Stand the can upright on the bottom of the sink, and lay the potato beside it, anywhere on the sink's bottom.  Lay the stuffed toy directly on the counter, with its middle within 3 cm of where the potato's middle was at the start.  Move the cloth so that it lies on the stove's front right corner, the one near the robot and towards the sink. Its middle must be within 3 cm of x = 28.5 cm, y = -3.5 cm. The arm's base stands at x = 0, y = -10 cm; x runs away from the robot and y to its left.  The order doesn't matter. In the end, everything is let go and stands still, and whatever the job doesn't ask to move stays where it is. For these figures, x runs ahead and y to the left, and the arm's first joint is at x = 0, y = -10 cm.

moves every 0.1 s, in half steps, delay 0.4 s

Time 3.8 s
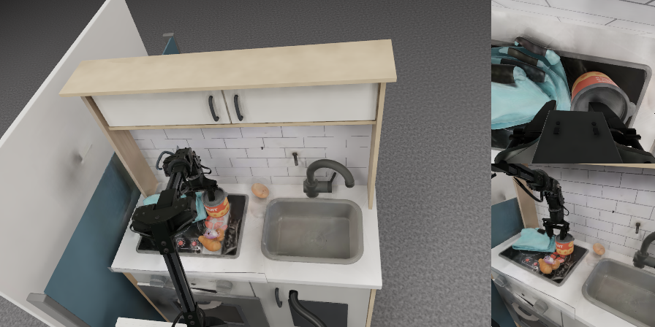C547 R437696405499600499400499500036

R495506496499500502494
R497506497499500502494
R499504497
R501504498
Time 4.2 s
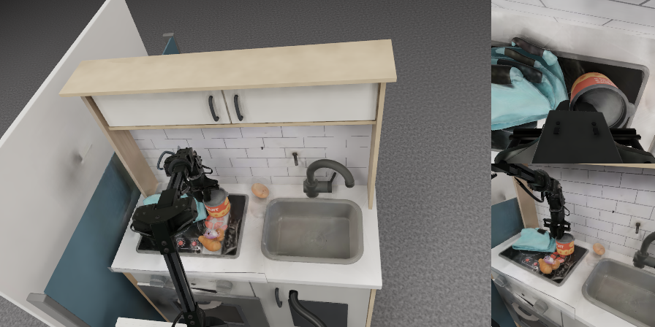C547 R438696405500600499400500500007

R501504498
hold
R509476499
R517448500504502500494
R540452486503502499494
R560464474
R573472473
R582480477
R577482479504504500494
R574484478
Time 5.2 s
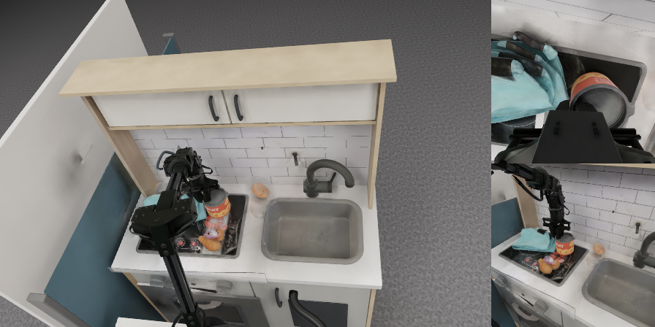C547 R441694402500600499400500497007

R575484478504504500494
R578486477504504500494
R555486485505506498494
R553484487505506498494
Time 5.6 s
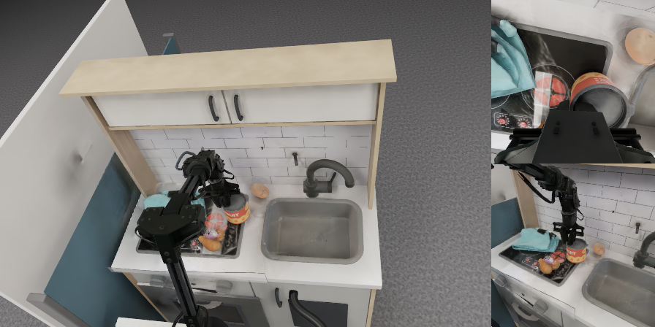C547 R454694396499600496400499497007

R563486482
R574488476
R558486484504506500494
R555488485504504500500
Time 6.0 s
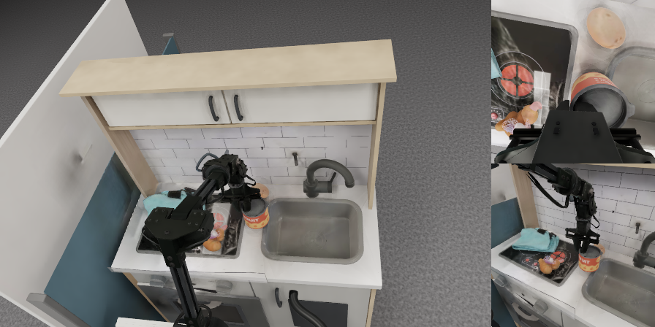C547 R465694392499600496400499498007

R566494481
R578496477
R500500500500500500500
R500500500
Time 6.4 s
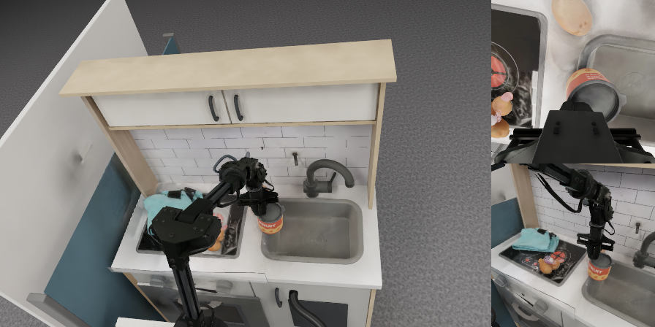C547 R476694388498600497400498497000

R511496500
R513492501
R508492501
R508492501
